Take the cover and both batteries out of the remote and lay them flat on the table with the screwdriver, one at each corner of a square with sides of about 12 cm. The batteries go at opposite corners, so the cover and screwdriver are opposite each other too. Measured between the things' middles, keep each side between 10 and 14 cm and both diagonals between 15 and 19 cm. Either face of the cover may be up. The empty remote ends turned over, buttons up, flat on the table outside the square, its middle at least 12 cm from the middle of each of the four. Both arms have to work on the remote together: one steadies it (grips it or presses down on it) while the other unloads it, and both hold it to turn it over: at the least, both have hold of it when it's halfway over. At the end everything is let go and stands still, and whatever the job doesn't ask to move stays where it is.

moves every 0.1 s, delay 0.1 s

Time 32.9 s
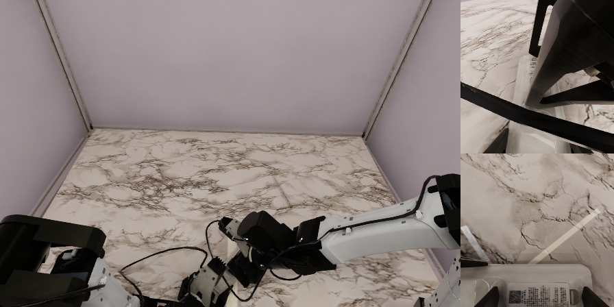C541 R517657337453582534563503578074 L508662323558538572578498438051

R503503498 L496509499500502505490
R504506497498500496500 L496509499500502505490
R506508496498500494500 L496509499500502505490
R506508496498500494495 L497509498500502505490
R506508496498500494495 L497509498500502505490
R506509495498500494494 L497509498500502505490
R507509496498500494494 L496509498500502505490
R508509496497500494494 L496509498500502505490
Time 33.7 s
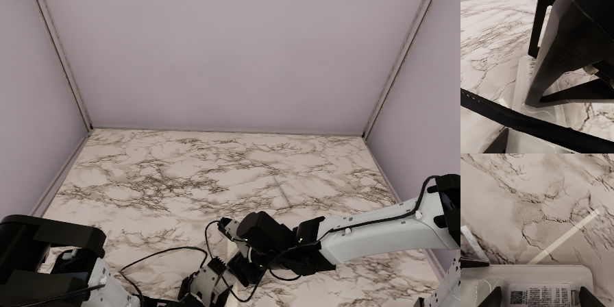C541 R517657337453581534562503578068 L509662323558538572578498438051

R509510496497500494494 L497509498500502505490
R510509497499501493494 L496509498500502505490
R510507499501501492495 L496509498500502505490
R510507499503500490495 L496509498500502505490
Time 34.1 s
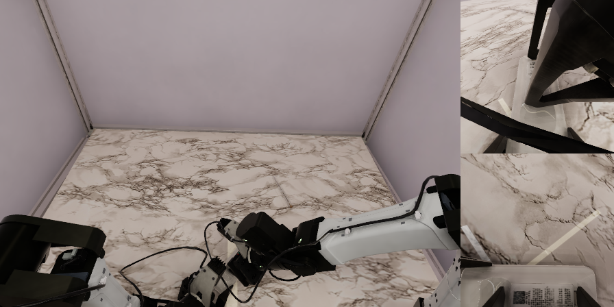C541 R516657336453581534562503578063 L508662323558538572578497438051

R510507499505500489494 L496509499500502505490
R511506499506500488495 L496509499500502505490
R512506500507499487495 L496509498500502505490
R512507500505499488507 L497509498500502505490
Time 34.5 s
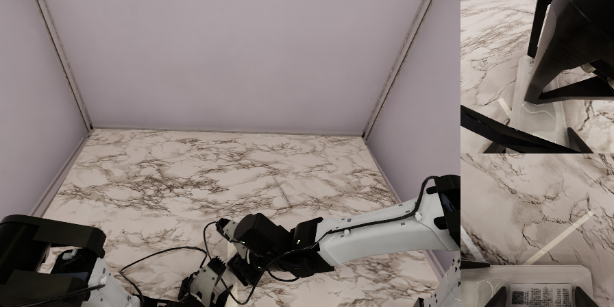C541 R516656337456582538563498578060 L508662323558538572579497438051

R512508499503499490500 L497509498500502505490
R511509499501500491507 L496509498500502505490
R512510499500500492500 L497508498500502505490
R507503501497500497514 L496508498500502505490
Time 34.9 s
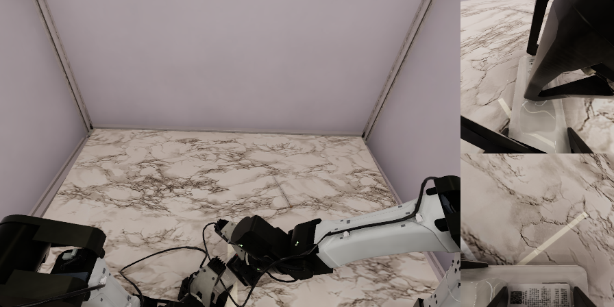C541 R516656337458581541562493578057 L508662323558538572579497438051

R502496502494500503510 L496509499500502505490
R503487504490501506500 L496509499500502505490
R505478507487503508500 L496509498500502505490
R506477508487511507500 L497508498500502505490
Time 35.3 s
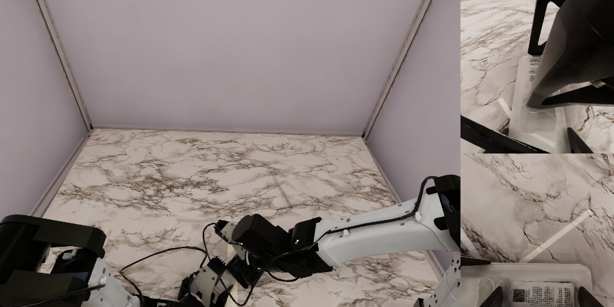C541 R517657336457583535561497580067 L509662323558538572579497438051

R505475509488518506500 L497508498500502505490
R501476508490524505495 L496509498500502505490
R497475510491528505495 L496509498500502505490
R493474513492531506494 L496509498500502505490
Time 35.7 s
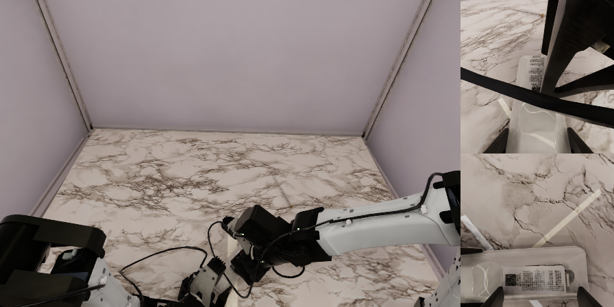C541 R521657335464589528569506572064 L509662323558538572579497438051

R492474515493532507500 L496508498500502505490
R492475514494533507500 L496509498500502505490
R493476513494532507500 L496509498500502505490
R491476513495532506495 L496509499500502505490
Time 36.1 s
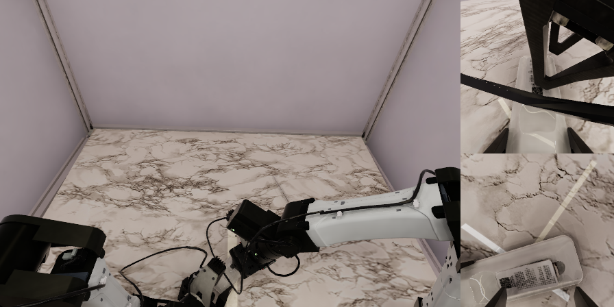C541 R522656335474593526585509552060 L509662323558538572579497438051

R491476513495532506495 L496509499500502505490
R492476513495532506495 L496509499500502505490
R492476512495533506500 L496509498500502505490
R494477512495533506500 L497509498500502505490
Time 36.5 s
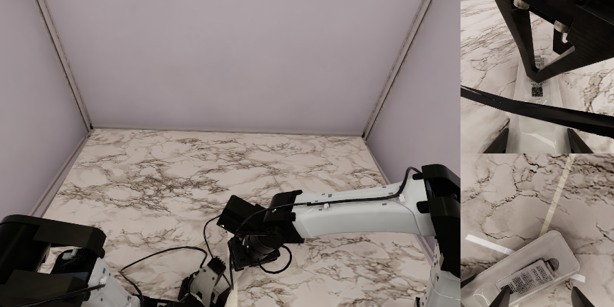C541 R522655335482596523594510531055 L509662323558538572579497438051

R493478513495533505500 L496509498500502505490
R494479512494532505495 L496509498500502505490
R494479511494532505495 L496509498500502505490
R495480511493532506495 L496509498500502505490
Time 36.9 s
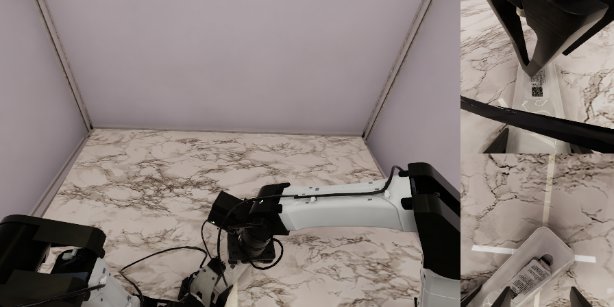C541 R522654335491598520599508506053 L509662323558538572579497438051

R495480511493533506500 L496509498500502505490
R495480511493533506500 L496509498500502505490
R494481510493533505500 L496509498500502505490
R494481509492532505495 L496509499500502505490
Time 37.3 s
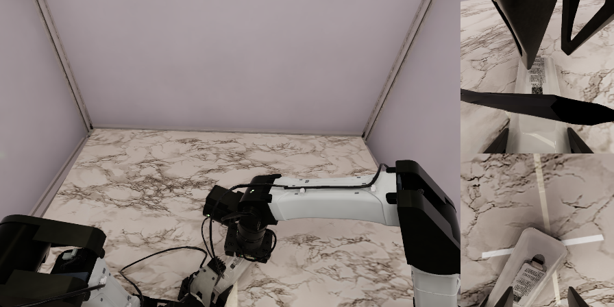C541 R522654335497599513598505481049 L509662323558538572579497438051

R494482509492532505495 L496509499500502505490
R495482508492532504495 L496509498500502505490
R495483508492532504500 L496509498500502505490
R495486508495525504500 L496509498500502505490
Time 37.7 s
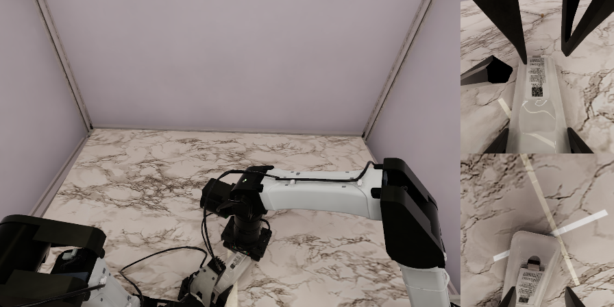C541 R521653336502600502589499454043 L509662323558538572579497438051

R495489508498518505500 L496508498500502505490
R495491508501513505500 L496509498500502505490
R493493510502510506500 L496509498500502505490
R493495510502508506500 L496509499500502505490
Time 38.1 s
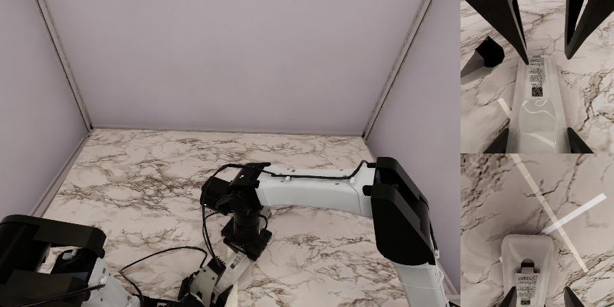C541 R522654335504600497582495443043 L509662323558538572579497438051

R494496511503507506500 L496509499500502505490
R494495511503507506500 L496509498500502505490
R494494512503507506500 L496509498500502505490
R493492512503507506500 L496509498500502505490
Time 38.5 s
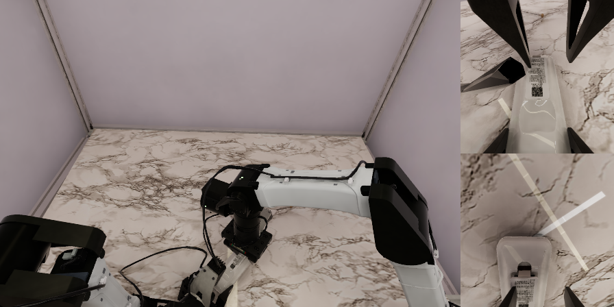C541 R522655335504600496581494442043 L509662323558538572579497438051

R493492512504506506500 L496509498500502505490
R493491512504506506500 L496509498500502505490
R492491512504506507500 L496509498500502505490
R493491511503505506500 L496509499500502505490
R495491508503504505500 L496509499500502505490
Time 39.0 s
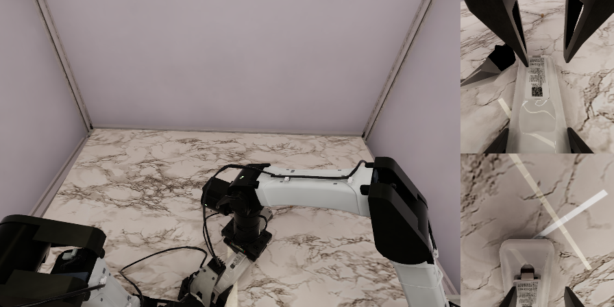C541 R522655336503600497579496439043 L509662323558538572579497438051

R496491504502502503500 L496509498500502505490
R497491501502501503500 L496509498500502505490
R498491499 L496509498500502505490
R498492499 L496509498500502505490
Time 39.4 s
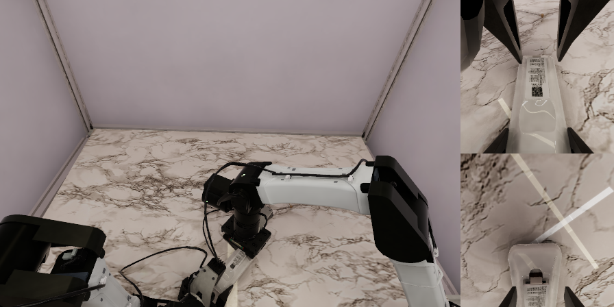C541 R521655338500600498577498436043 L509662323558538572579497438051

R499494499 L496509498500502505490
L496509498500502505490
R501502499 L496509499500502505490
R502503499 L496509498500502505490
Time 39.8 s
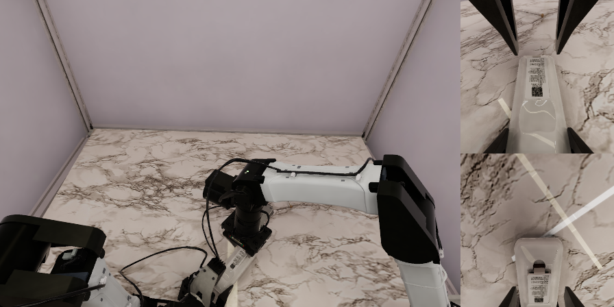C541 R520652338498600499577501436043 L509662323558538572579497438051

R501502499 L496509498500502505490
R501502500 L496509498500502505490
L496509498500502505490
L496509498500502505490
R499505500500499499500 L496509498500502505490
R498508500 L496509499500502505490
R497510500500499498500 L496509499500502505490
R496513500 L496509499500502505490
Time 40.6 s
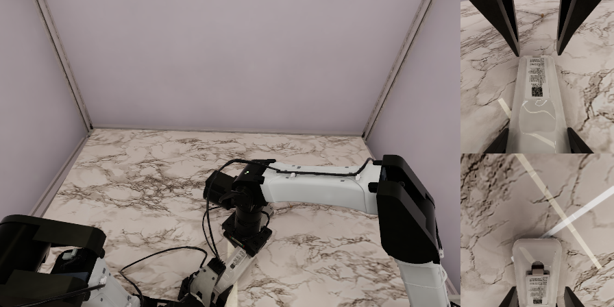C541 R521653338498600499577501436043 L509662323558538572579497438051

R497516500 L496509498500502505490
R497519500 L497508498500502505490
R498519500499498497500 L496509498500502505490
R499517499499498497500 L496509498500502505490
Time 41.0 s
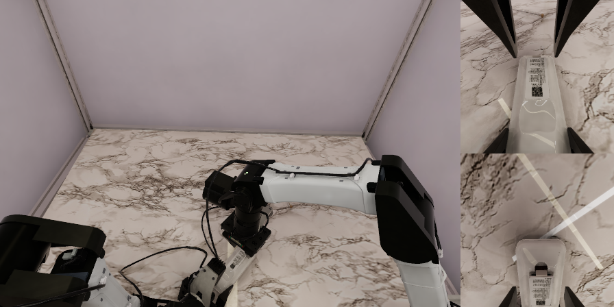C541 R520653338497600500577502436043 L509662323558538572579497438051

R500516498499498497500 L496509498500502505490
R500514498499499497494 L496509498500502505490
R501514498499499497494 L496509498500502505490
R501513498499499496488 L496509498500502505490
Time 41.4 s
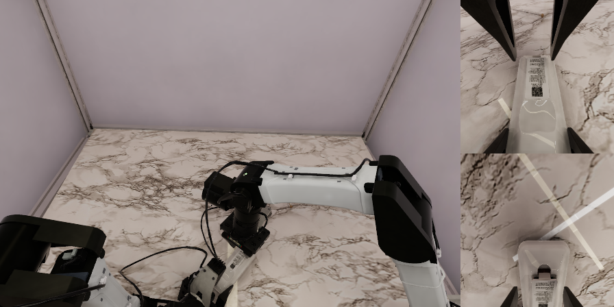C541 R519654339497600500577502436039 L509662323558538572579497438051

R501512498499499497488 L496509498500502505490
R501508498499499498488 L496509499500502505490
R500502499500499499488 L496509499500502505490
R500502499500499500488 L496509498500502505490
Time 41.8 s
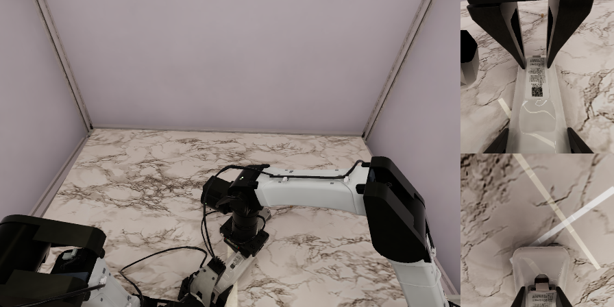C541 R520657338500600499577499436025 L509662323558538572579497438051

R500502499500499499489 L496509498500502506490
R500502499500500500490 L496509498500502506490
R500502499500500500494 L496509498500502506490
R500502499500500500494 L496509498500502505490
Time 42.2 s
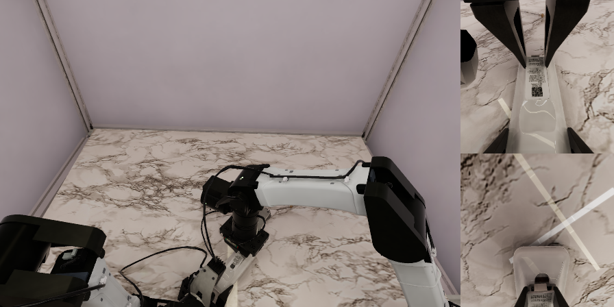C541 R520657338500600499578500437022 L509662323558538572579497438051

R500502499500500500494 L496509498500502505490
R500502499500500500504 L496509499500502505490
R500502499 L496509498500502505490
R500502499 L496509498500502506490
R500502499 L496509498500502506490
R500502499 L496508499500502505490
R500502499 L496508499500502505490
R500502499 L496509498500502505490
R500502499 L496509498500502505490
L496508498500502505490
R500502499 L496509498500502506490
R500502499 L496509498500502506490
R500502499 L496509498500502505490
R500500500502500498500 L496509499500502505490
R500498500505500495500 L496509498500502505490
R500496501507499493500 L496509498500502506490
R501495501509500492500 L496509498500502506490
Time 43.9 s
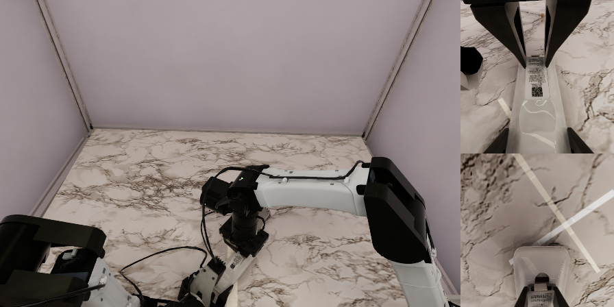C541 R520657338501600501578500438022 L509662323558538572579497438051

R502495503506500494500 L496509498500502506490
R503496504503501496500 L496509498500502505490
R504496506501501497500 L496509498500502505490
R504496508 L496509499500502505490
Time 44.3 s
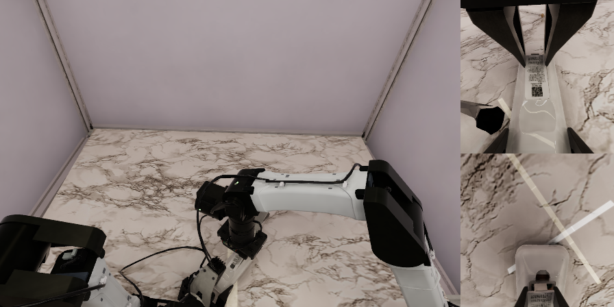C541 R520656338505600507579500439022 L509662323558538572579497438051

R505492509 L496508499500502505490
R506488509 L496509498500502506490
R506475510 L496509498500502506490
R507462511 L496509498500502505490
R506463510 L496509499500502505490
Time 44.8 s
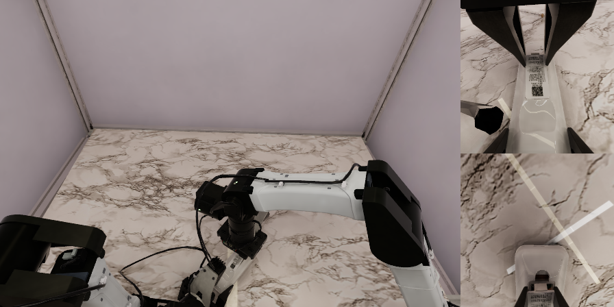C541 R520656338506600507579499439022 L509662323558538572579497438051

R505464509 L496509498500502505490
R505465509502501502500 L496509498500502505490
R504465509503501503500 L495509498500502505490
R503465509503501503500 L494509499500502505490
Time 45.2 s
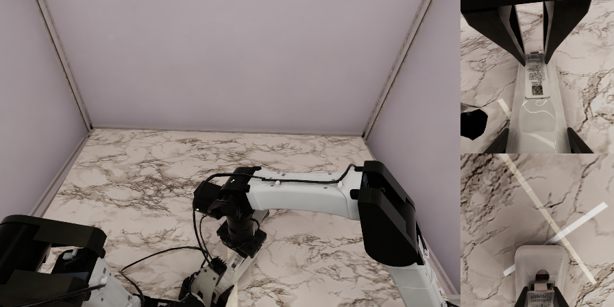C541 R520656338509599506579496439022 L509662323558538572578498438051

R503465509503501503500 L494509499500502505490
R503466509503501503500 L494509498500502505490
R502469509503501503500 L493511498500502506490
R501474508503501504500 L492513497499502507490
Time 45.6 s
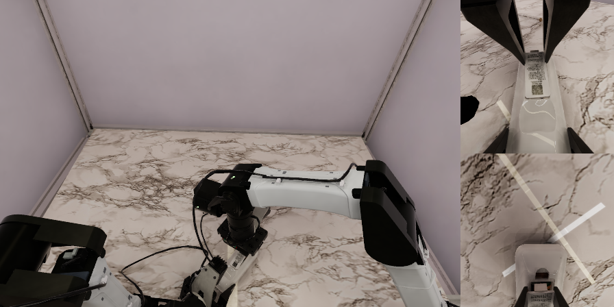C541 R521653339511599506579495439022 L510661323559537572578497438051

R500479506503500504500 L491514497499501507490
L492509498500501505490
R501522493497499495500 L492509498500501505490
R500532493495499493500 L492509498500501505490
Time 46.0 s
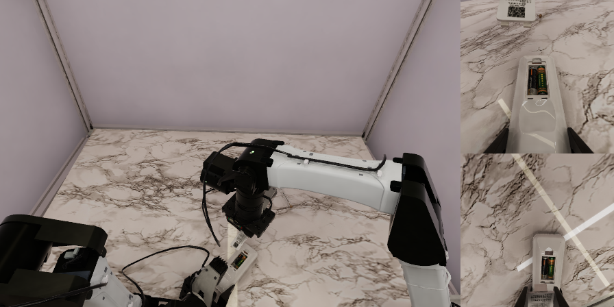C541 R521639343501599512578507437022 L509662323559538571578498437051

R500531494496500494500 L492509498500501505490
R500525494496500495500 L492509498500501505490
R500516495498500498500 L492509498500501505490
R497505497 L492509498500501505490
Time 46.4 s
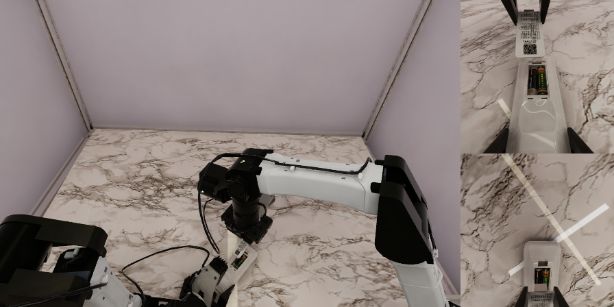C541 R522646342507599508578499438022 L509662323559538571578498437051

R497500498 L492509498500501505490
R496498500 L492509498500501505490
R498498500 L492509498500501505490
R499498500 L492509498500501505490
